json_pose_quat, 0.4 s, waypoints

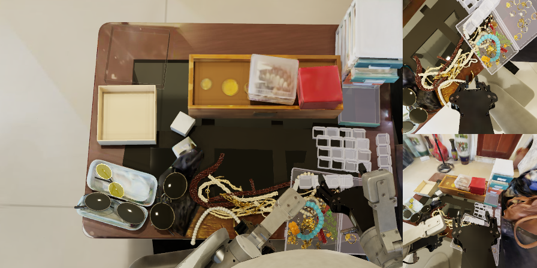R 268 -228 202, 83 11 -54, 12 -99 -2, 69. L 199 -79 36, 23 -30 -93, -79 -61 0, 19. Camera 133 51 1272, 23 -3 -97, -14 -99 0
{"right": {"position": [0.268, -0.228, 0.202], "rotation": [0.035, -0.878, -0.048, -0.476], "gripper": 0.069}, "left": {"position": [0.199, -0.079, 0.036], "rotation": [0.085, 0.881, -0.432, 0.171], "gripper": 0.019}}

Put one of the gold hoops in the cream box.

{"left": {"position": [0.194, -0.083, 0.035], "rotation": [0.082, 0.880, -0.434, 0.173], "gripper": 0.018}}
